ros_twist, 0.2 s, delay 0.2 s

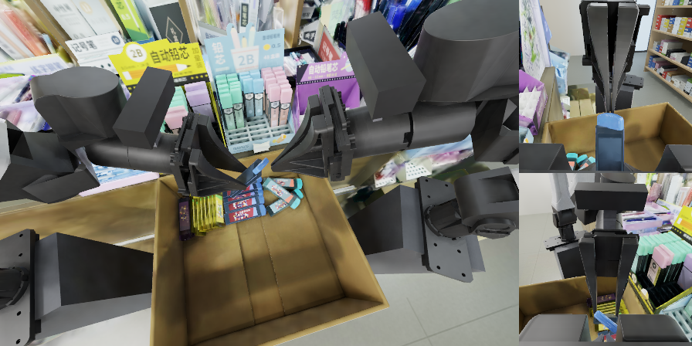R 97 -78 274, 14 94 -32, 99 -15 -1, 2. L 108 -16 234, -17 -96 -20, -98 17 3, 27. Camera -42 -28 519, 48 -7 -88, -14 -99 0

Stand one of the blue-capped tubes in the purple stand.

right_twist: {linear: {x: -0.005, y: 0.007, z: -0.006}, angular: {x: 0.02, y: 0.01, z: 0.02}}
right_gripper: {position: 0.004}
left_twist: {linear: {x: 0.000, y: 0.000, z: 0.002}, angular: {x: 0.00, y: 0.00, z: 0.00}}
left_gripper: {position: 0.017}
